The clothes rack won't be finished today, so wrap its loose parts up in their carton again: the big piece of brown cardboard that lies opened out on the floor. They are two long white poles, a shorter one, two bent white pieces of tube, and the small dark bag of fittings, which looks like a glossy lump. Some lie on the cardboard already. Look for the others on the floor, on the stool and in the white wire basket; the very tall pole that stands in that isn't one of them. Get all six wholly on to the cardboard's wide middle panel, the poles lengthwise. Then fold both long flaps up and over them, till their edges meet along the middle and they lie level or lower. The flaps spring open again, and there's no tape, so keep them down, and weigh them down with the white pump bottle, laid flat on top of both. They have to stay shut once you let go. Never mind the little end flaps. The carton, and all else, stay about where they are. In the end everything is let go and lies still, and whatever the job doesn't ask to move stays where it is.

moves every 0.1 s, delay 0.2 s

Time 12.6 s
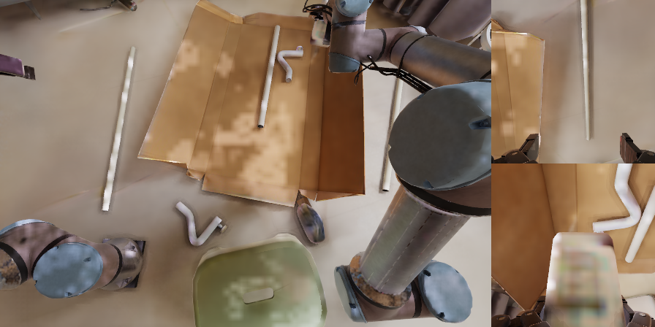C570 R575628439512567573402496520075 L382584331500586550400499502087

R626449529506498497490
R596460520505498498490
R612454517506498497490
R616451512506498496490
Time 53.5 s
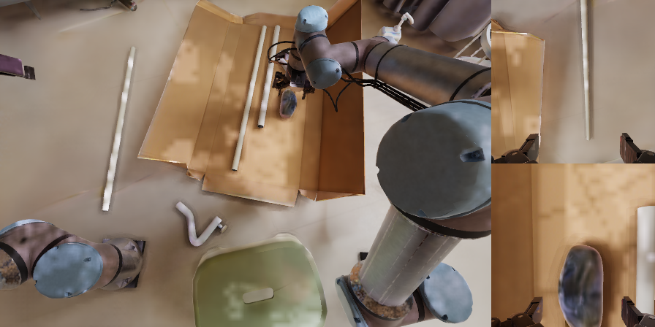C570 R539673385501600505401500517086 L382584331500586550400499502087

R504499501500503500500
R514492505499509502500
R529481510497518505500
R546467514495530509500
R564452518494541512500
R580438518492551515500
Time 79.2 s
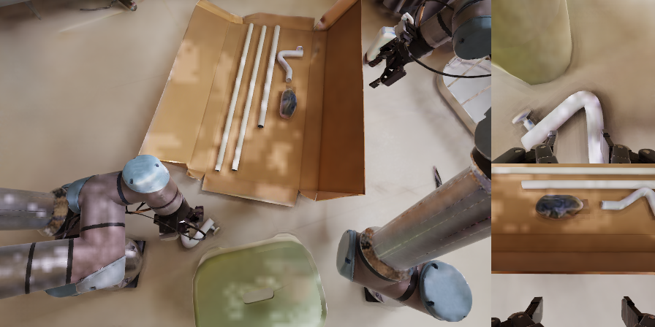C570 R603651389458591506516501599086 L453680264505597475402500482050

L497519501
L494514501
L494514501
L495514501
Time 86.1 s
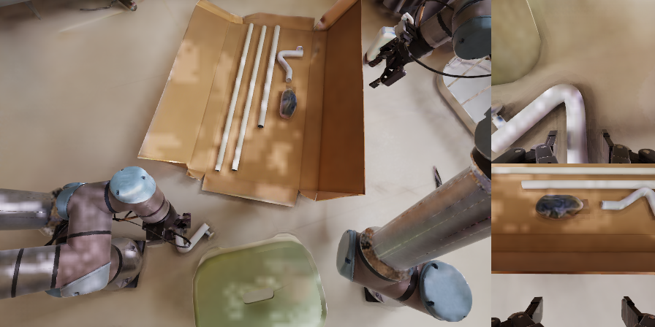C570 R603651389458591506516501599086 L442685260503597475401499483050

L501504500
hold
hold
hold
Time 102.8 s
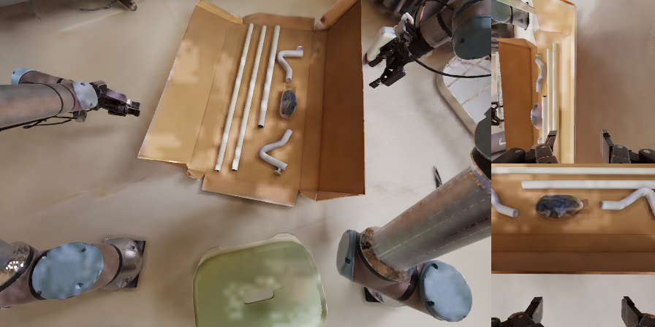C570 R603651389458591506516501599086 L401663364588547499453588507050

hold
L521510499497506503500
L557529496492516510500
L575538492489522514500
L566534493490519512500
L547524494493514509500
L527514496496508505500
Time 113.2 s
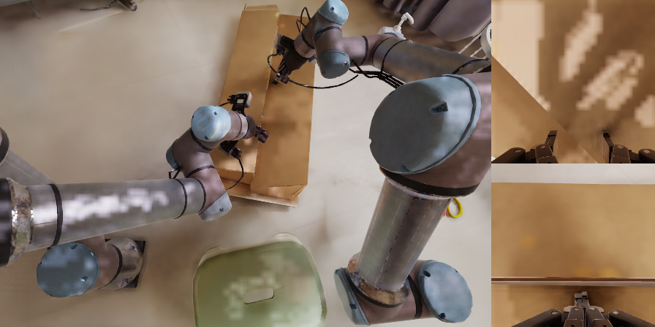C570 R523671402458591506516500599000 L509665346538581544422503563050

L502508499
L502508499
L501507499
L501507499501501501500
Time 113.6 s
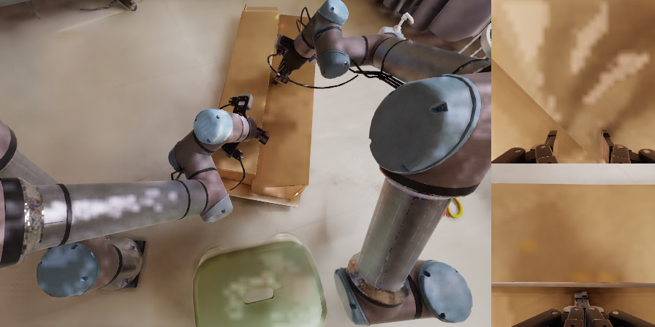C570 R523671402458591506516501599000 L510667346538581544422502563050

L501506499
L501506499
L501506499
L500505499
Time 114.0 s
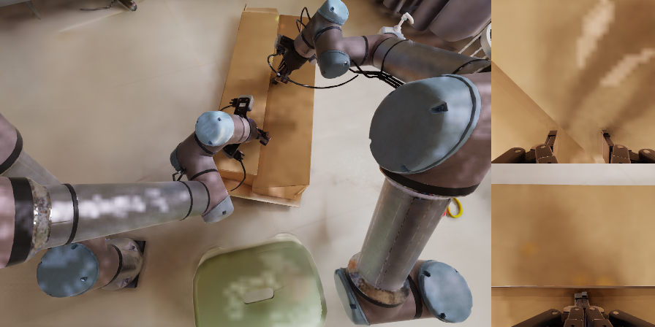C570 R523671402458591506516501599000 L510668346538581545422502563050

L500505499
L500505499501500501500
L500505499
L501506499
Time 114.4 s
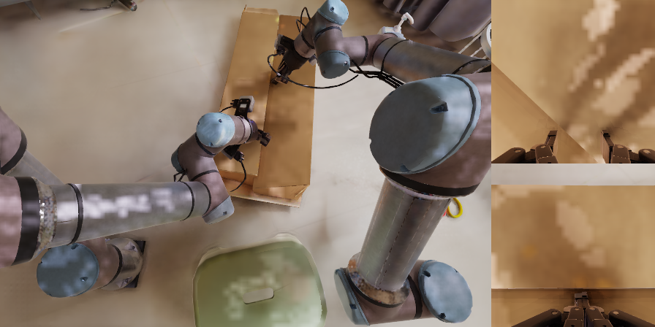C570 R523671402458591506516501599000 L511669346538581545422501563050

L501506499
L500505499
L500504499
L500503499
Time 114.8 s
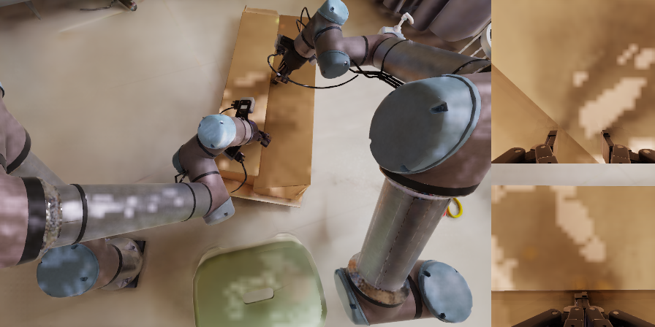C570 R523671402458591506516500599000 L511670346538581546422501563050

L499502499
L499502499
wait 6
R500499500500500500540
R500499500500500500540
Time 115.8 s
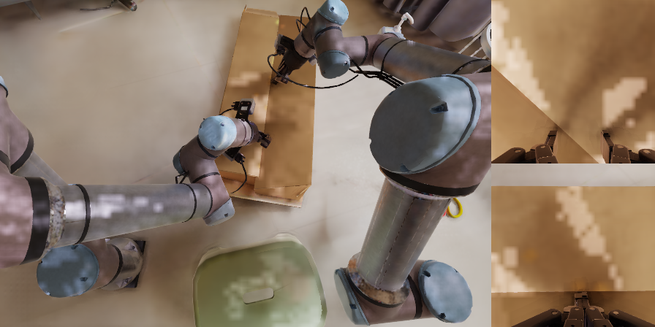C570 R523671402458591506516500599000 L511670345537581546422500563050

R500493500500500500540
R500487500500500500540
R500488500500500500540
R500485500500500500540
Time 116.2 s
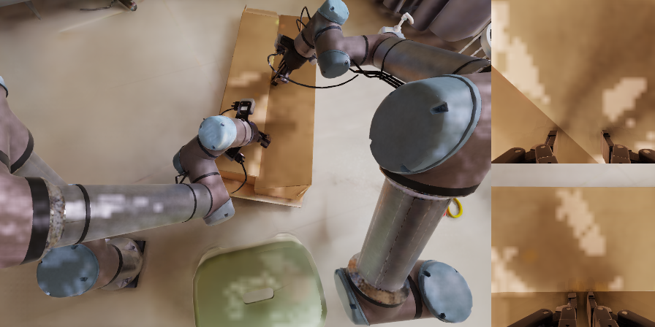C570 R523670402458591506516500599030 L511670345537581546422500563050

R500482500500500500540
R500480500500500500540
R500481500500500500535
R500480500500500500520
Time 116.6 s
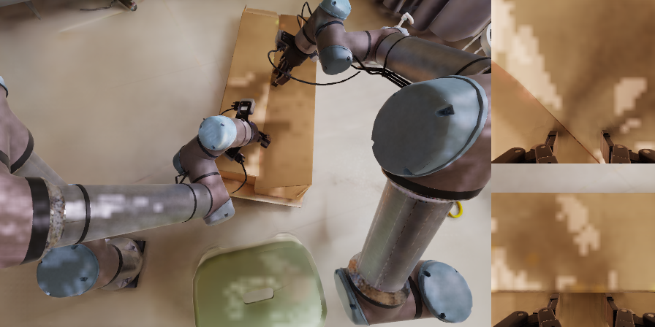C570 R523666402458591506516500599067 L511670345537581546422500563050

R500479500500500500508
R500478500500500500507
R500477500
R500479500
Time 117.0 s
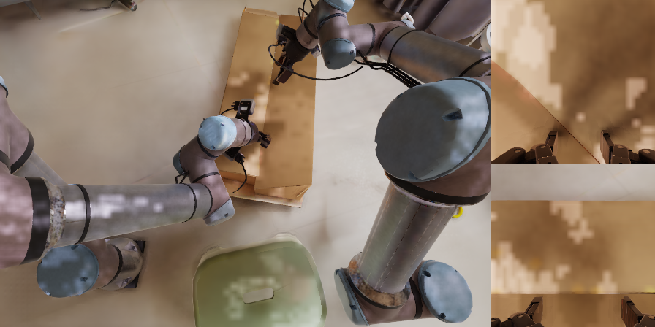C570 R523661402458591506516500599087 L511670345537581546422500563050

R500484500
R500490499
R500494499
R500497499
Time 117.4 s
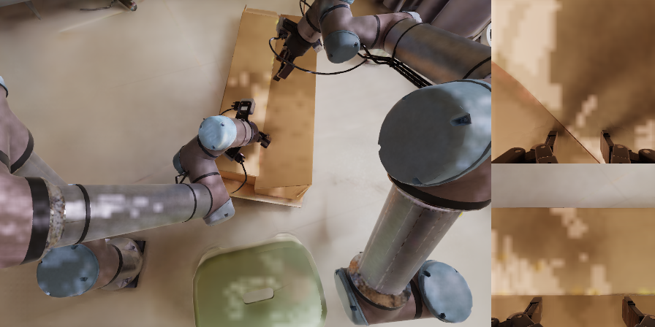C570 R523656402458591507516500599087 L511670345537581546422500563050

hold
hold
hold
R501501501
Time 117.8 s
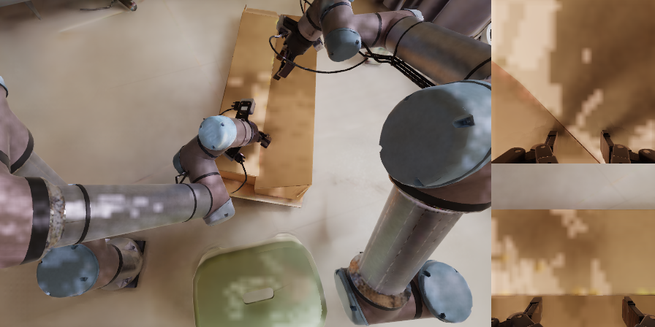C570 R523656402458591507516500599087 L511670345537581546422500563050

R505502505502498500500
R511503509505496499500
R519506516509493498500
R527508522513490497500
R535512527517487495500
R543514532520484494500
R551515536523482492500
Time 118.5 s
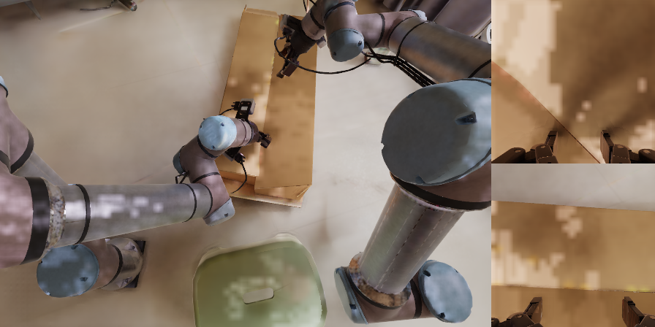C570 R528656406459591512509491599087 L511670345537581546422500563050

R559515539525480489500
R566515541527478487500
R573514542529477484500
R579513542530475481500
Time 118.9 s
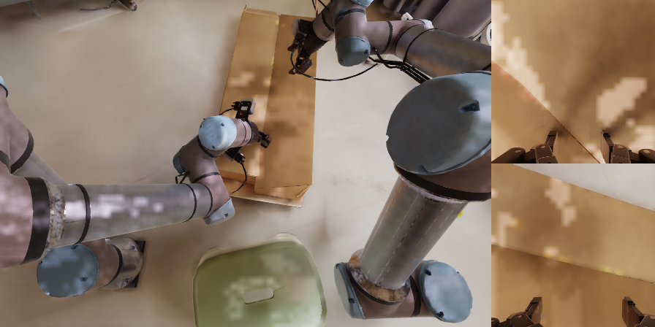C570 R540658415463590524493472596087 L511670345537581546422500563050

R584512541530475478500
R589510538530474475500
R592509535530474473500
R595507532529475470500
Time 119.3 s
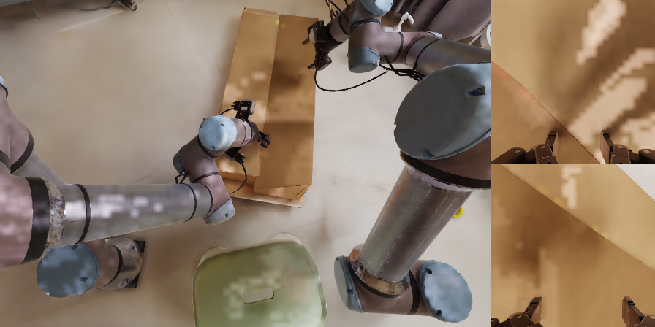C570 R559661426470587540468452582087 L511670345537581546422500563050

R596505527528476468500
R597503523527477466500
R596501518525478464500
R595500513523479463500
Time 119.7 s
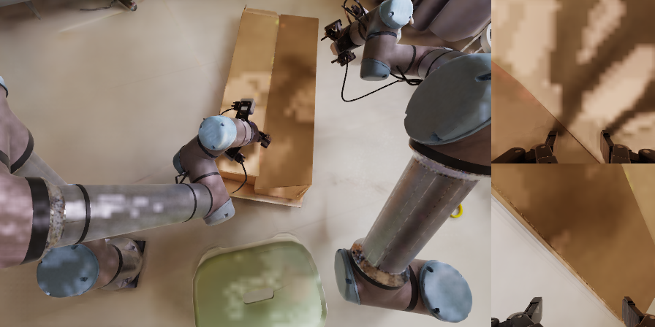C570 R582661434480581556440445559087 L511670345537581546422500563050

R592498509520481463500
R588497504518483463500
R583496500516485464500
R577496497513487465500
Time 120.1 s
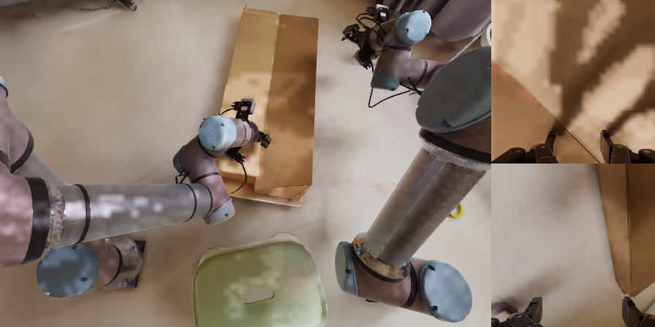C570 R604660437493572569417457536087 L511670345537581546422500563050

R571496495511488467500
R563496493509490470500
R555496492507492473500
R546497492506494477500
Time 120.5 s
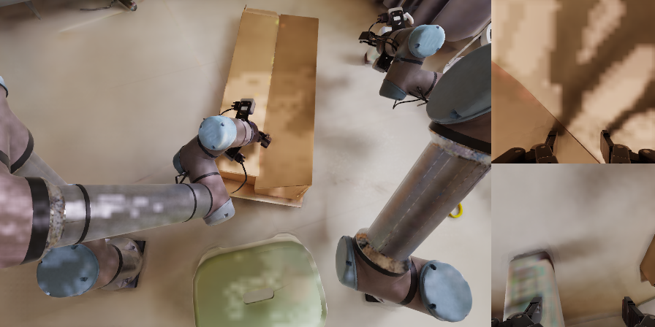C570 R622658437504564577405479523087 L511670345537581546422500563050

R537498493504495482500
R527500494503497487500
R517502496501498492500
R510503497501499495500
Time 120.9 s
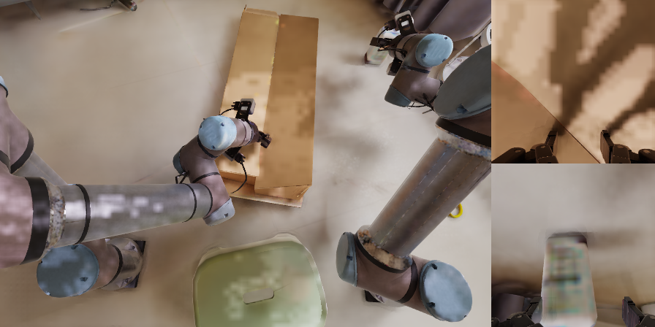C570 R633656436511559580402496517087 L511670345537581546422500563050

R505504498
R502504498
R501504499
R501504499
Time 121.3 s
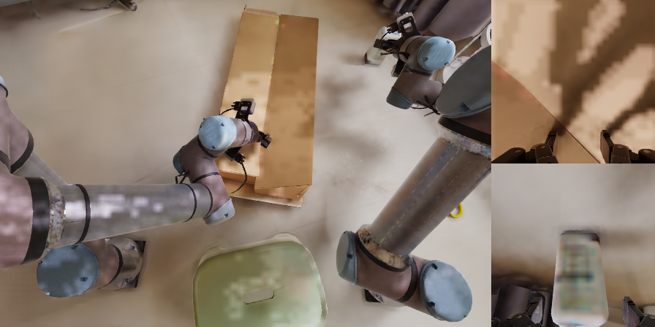C570 R635656435513557581401500516087 L511670345537581546422500563050

R501504499
R500503499
hold
hold
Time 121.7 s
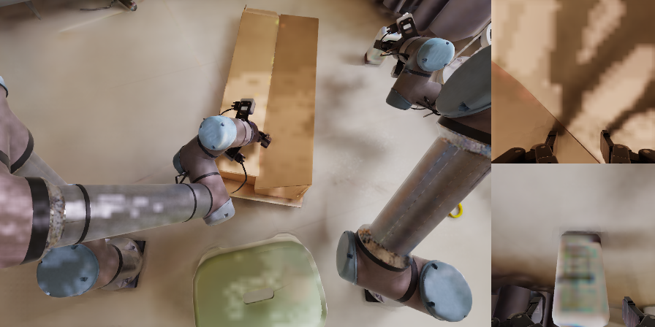C570 R635657435513557581401500516087 L511670345537581546422500563050

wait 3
R502505511
R506519532
R509534551
R508539556
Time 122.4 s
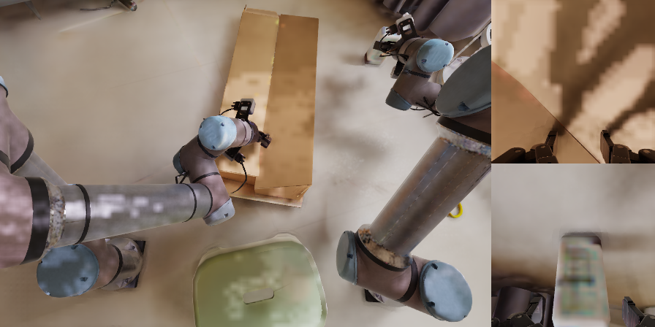C570 R636658436513557581401500516087 L511670345537581546422500563050

R506532545
R503522530
R501513516
R500506508
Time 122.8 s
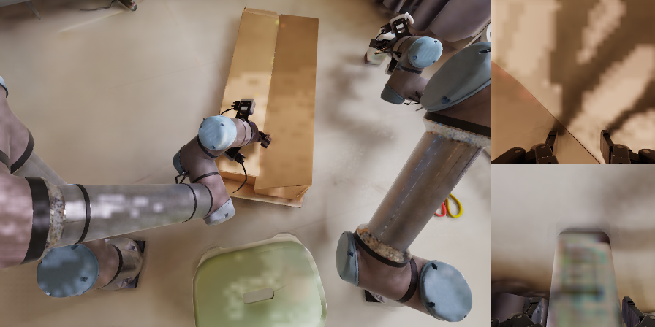C570 R638666448513557581401500516087 L511670345537581546422500563050

R500502503
hold
R500498498
R500498497
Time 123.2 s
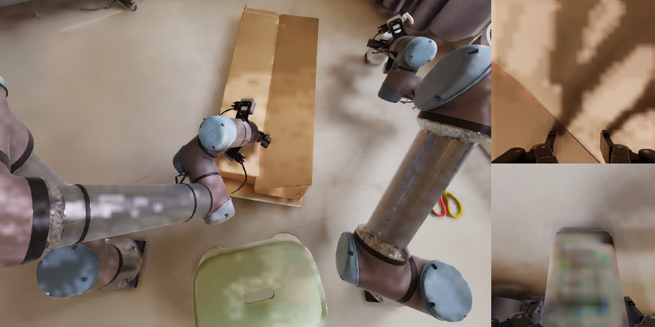C570 R638669451513557581401500516087 L511670345537581546422500563050

R500498497
R500497497
R500496498
R500496499
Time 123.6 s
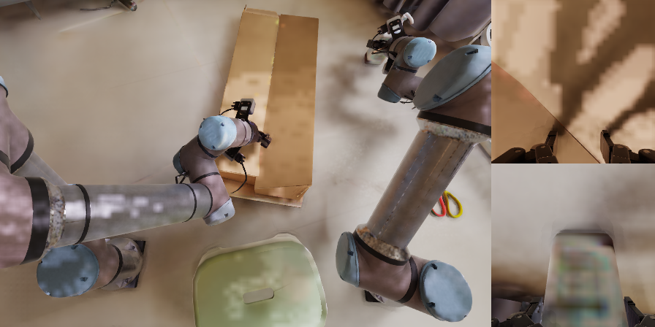C570 R637669450513558581401500516087 L511670345537581546422500563050

R501498500
hold
hold
hold
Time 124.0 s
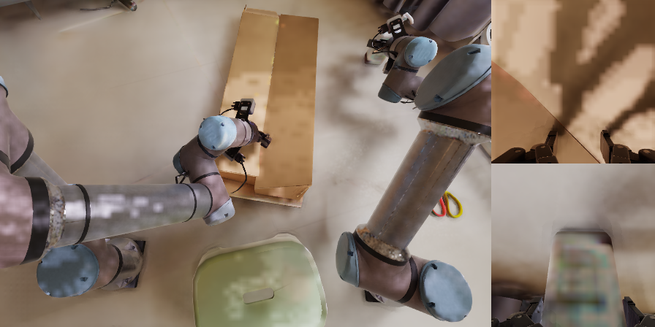C570 R637668450513557581401500516087 L511670345537581546422500563050

hold
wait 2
R500502500
R499502500
R499502500
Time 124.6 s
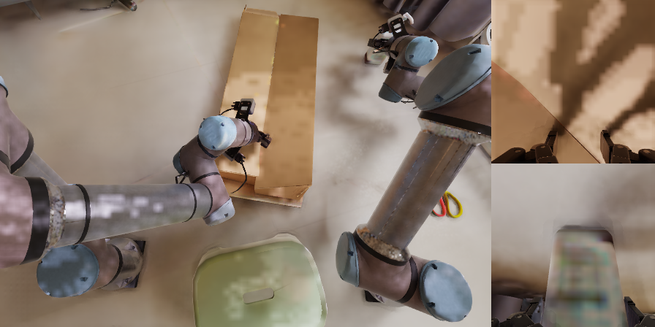C570 R638668450513557581401500516087 L511670345537581546422500563050

hold
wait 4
R500500500500500500460
R500500500500500500460
R500500500500500500460
